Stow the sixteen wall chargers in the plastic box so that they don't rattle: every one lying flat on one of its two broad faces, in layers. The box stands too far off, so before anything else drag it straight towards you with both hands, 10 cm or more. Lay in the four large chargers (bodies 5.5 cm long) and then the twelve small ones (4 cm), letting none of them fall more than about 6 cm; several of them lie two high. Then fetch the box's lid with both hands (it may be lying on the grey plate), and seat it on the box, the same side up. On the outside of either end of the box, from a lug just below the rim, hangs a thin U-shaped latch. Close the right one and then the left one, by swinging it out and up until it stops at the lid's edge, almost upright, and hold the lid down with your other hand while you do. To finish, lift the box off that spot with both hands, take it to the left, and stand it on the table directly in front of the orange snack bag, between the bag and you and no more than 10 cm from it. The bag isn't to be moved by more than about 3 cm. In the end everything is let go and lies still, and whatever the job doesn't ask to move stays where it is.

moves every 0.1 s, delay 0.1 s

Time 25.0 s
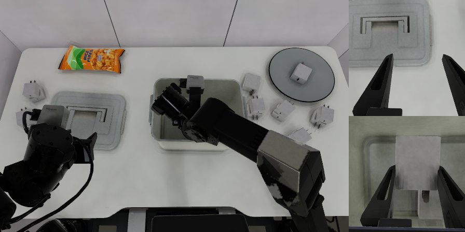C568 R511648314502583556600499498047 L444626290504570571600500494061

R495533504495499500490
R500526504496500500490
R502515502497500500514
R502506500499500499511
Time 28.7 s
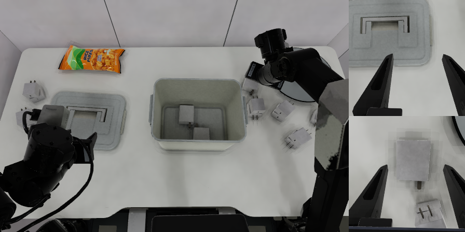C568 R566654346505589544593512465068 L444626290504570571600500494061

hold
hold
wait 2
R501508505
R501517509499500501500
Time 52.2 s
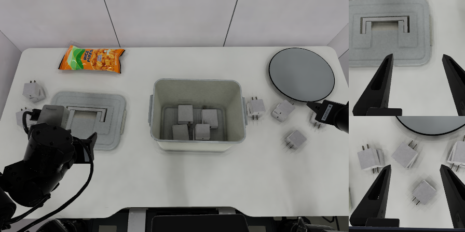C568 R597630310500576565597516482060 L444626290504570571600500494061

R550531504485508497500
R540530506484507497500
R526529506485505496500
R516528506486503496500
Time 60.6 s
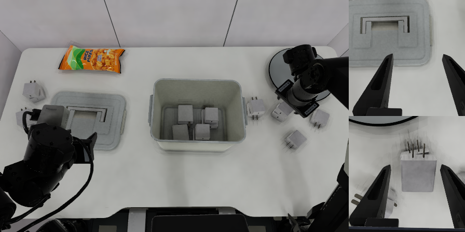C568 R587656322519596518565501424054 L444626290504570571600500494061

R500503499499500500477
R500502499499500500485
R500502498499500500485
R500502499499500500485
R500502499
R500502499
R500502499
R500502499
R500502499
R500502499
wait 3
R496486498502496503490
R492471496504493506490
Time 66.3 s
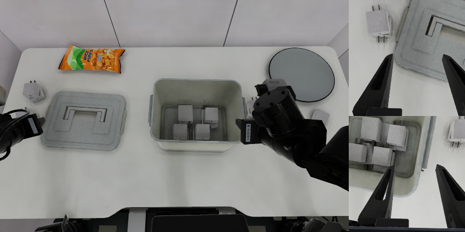C568 R546622296484579559599509514051 L403635301484580558596499529061

R555505486507502497508 L467526515497494499500
R548509489506503497505 L471524513497494499500
R538511493505504496500 L478521510498495500500
R531512495504505496500 L483519509498495500500
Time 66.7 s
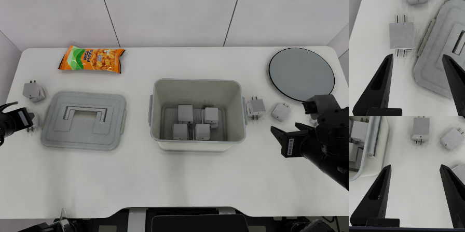C568 R567623292488572568599504513060 L390643306479581555593500537061

R517508497502502497500 L491513504498497500500
R507505498 L496507501
R501502499 L499503499
R501502499
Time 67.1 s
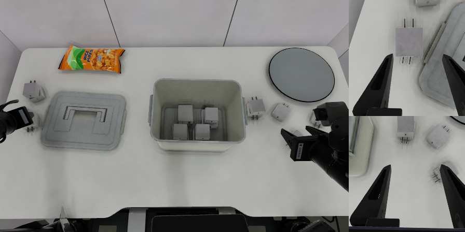C568 R572625292492571570599501511060 L387647308477582553592500539061

hold
hold
hold
hold
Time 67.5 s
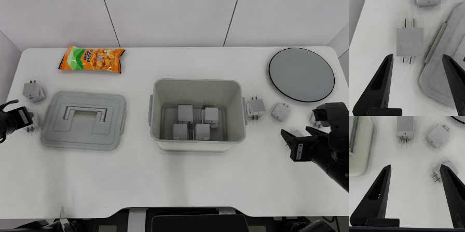C568 R572625292492571570599500511060 L387647308477582552592500539061

L494507504
L488514508502500500500
L489521509
L493525508498500499500
L497522508497500499500
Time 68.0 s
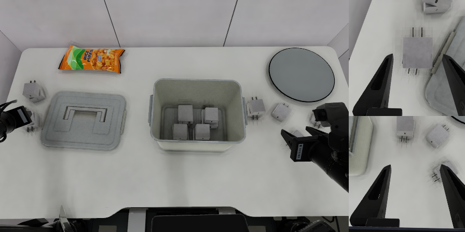C568 R572625292492571570599500511060 L383651310476580555591500541061

L498519506
L500511503498501499463
L501506501499501499463
L501502501500501500476
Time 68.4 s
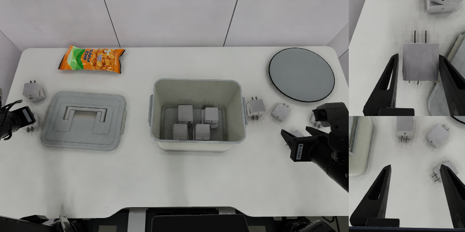C568 R572625292492571570599500511060 L382657312476582553591500541044

L501501500500501500485
L501501500499501500485
L501501500499501499485
hold
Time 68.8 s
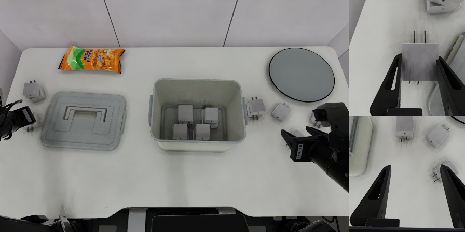C568 R572625292492571570599500511060 L382657312476582553591500541040

hold
hold
hold
L510490497502500498490
L519478494503500497490
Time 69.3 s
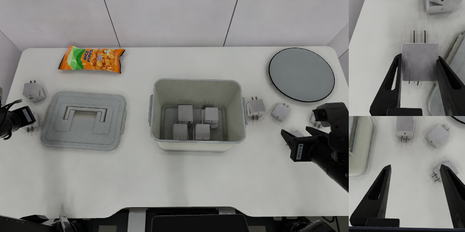C568 R572625292492571570599500511060 L382657312477582553591499540040

L539469492504504497490
L553461496507507498490
L563459496507509499490
L566460495506510500490
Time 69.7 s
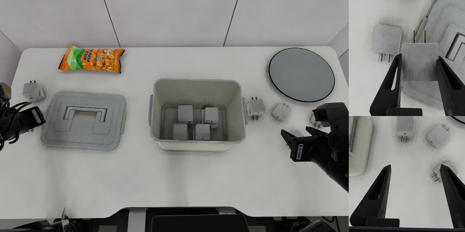C568 R572625292492571570599500511060 L398649309485582554593493536040

L568461496506511500490
L569462496506511500490
L570464496505511500490
L571466495504511500490
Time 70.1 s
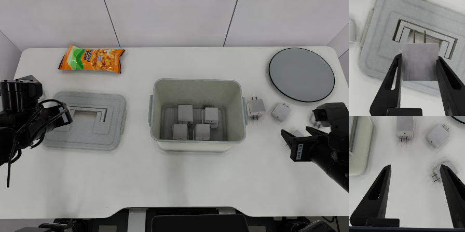C568 R572625292492571570599500511060 L424636308491580559596492525040

L572469495504511500490
L573472496503511500490
L574478497501511501490
L575481498501511501490
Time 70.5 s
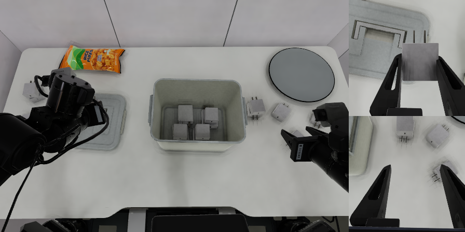C568 R572625292492571570599500511060 L450624306498578563599492513040

L577490499500511501490
L578496500500511502490
L577509503499511503490
L576519506498510503490
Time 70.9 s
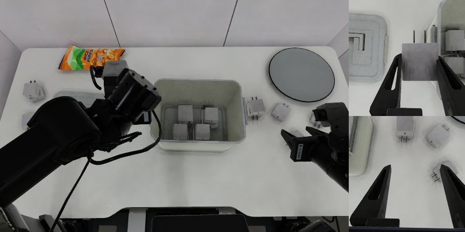C568 R572625292492571570599500511060 L478619306506578563600493499040

L566537510498509504490
L560550513498508504490
L543557514497506505490
L532556514497505504490
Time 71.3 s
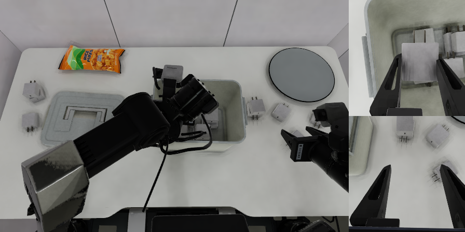C568 R572625292492571570599500511060 L502632311510580560599496488040

L519551512498504504490
L511542511499503502490
L505532509499501501490
L502524509499500501490
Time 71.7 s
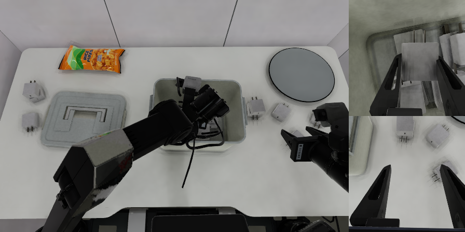C568 R572625292492571570599500511060 L510651315511582557598500482040

L501512505500500501514
L500503503500500500511
L500498501501500499507
L500497501
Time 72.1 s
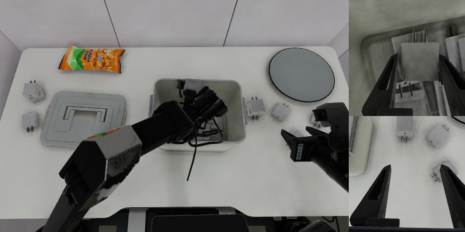C568 R572625292492571570599500511060 L510656317510583556598501481050

L500497501
L500495501
L501496501
L501497501
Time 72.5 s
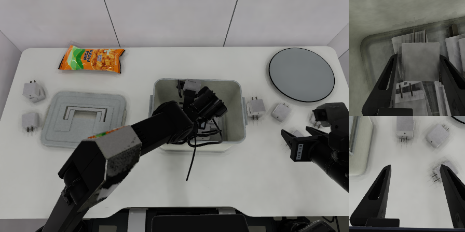C568 R572625292492571570599500511060 L510656317510582556598500481050

hold
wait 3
L498484496
L496468491501500499500
L490447488502500497500
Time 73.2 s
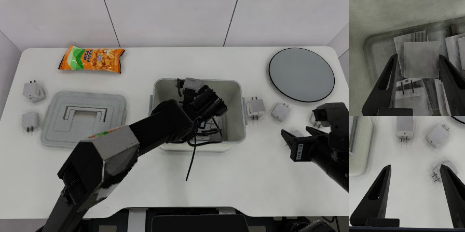C568 R572625292492571570599500511060 L509653316509583556598501482050

L484434485503500496500
L469433489504499494500
L456439494504499494500
L438455501503497496500
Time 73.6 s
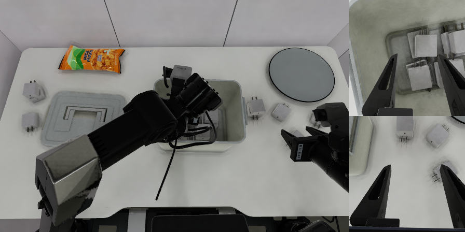C568 R572625292492571570599500511060 L501631312512580558598498482050

L429468506503496496500
L424483509503495496500
L423491510503495496500
L422499510502494498505
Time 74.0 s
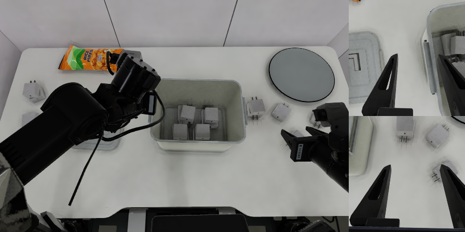C568 R572625292492571570599500511060 L475623315513578561599495485050

L423504511502493498505
L424510512502494498507
L424514513501493499505
L425517513500492500506
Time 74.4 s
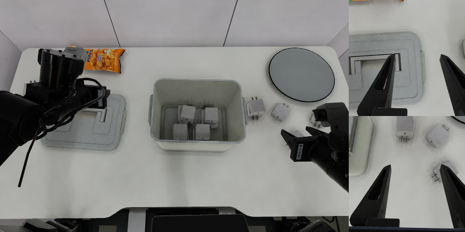C568 R572625292492571570599500511060 L446626319512576563599494489057

L426519513500493500500
L427522514500493500500
L427525514499492501500
L431529514498492501500
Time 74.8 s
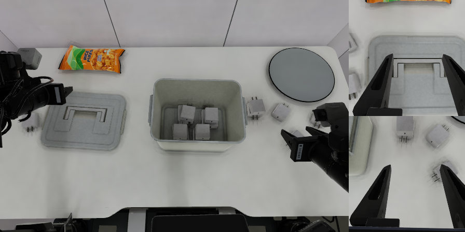C568 R572625292492571570599500511060 L418631324506575566600495496061

L434531514498492500500
L443529513497493501500
L450528512497493501500
L464525511498494501500
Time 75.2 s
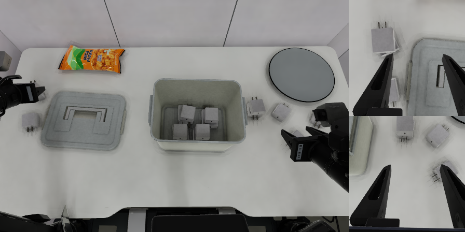C568 R572625292492571570599500511060 L394640328498575566600498505061

L473524509498494502500
L486516505498497501500
L495510501
L499504500
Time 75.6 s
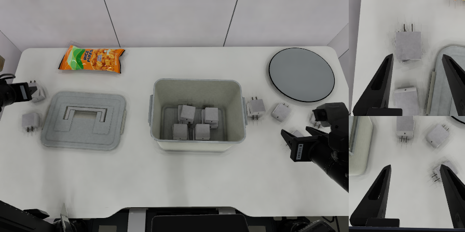C568 R572625292492571570599500511060 L385646331493576564599500511061

hold
hold
L496508505
L491515510501499500500
L491523511500498500500
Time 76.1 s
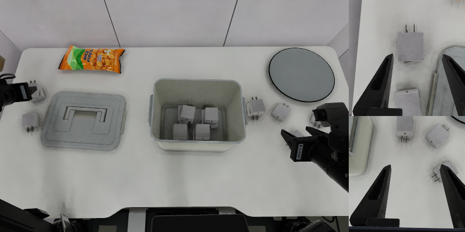C568 R572625292492571570599500511060 L384647333492575565599500512061

L495527510498497499500
L498525507497497499500
L500521506497498499500
L503513504498500499463
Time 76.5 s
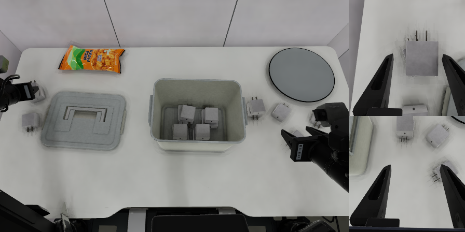C568 R572625292492571570599500511060 L380655336490576564599500515061

L503506502499500500463
L502502501500500500476
L502502501500500500486
L502502500499500499486
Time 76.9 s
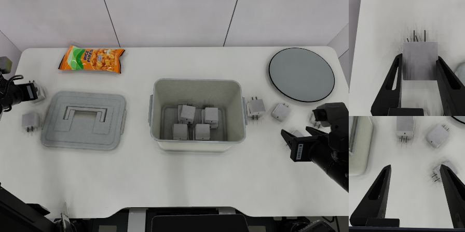C568 R572625292492571570599500511060 L380657337490576564599501516039

L502501500499500499486
L502502500
L502502500
hold
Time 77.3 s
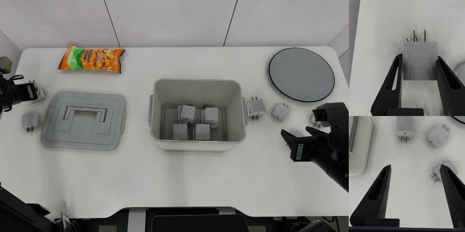C568 R572625292492571570599500511060 L381657337490577564599500516039

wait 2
L511492495501502498490
L521483489503504496490
L539473482503505496490
L549462481504505497490
L559455483506506498490
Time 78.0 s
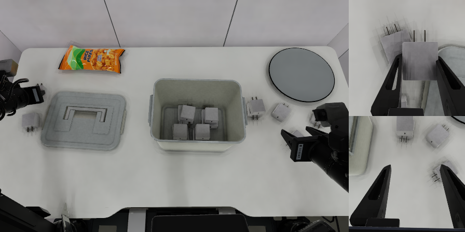C568 R572625292492571570599500511060 L392654332498578563599494512039

L560454484506505499490
L563455484505505500490
L564456485505505500490
L565456487505506500490
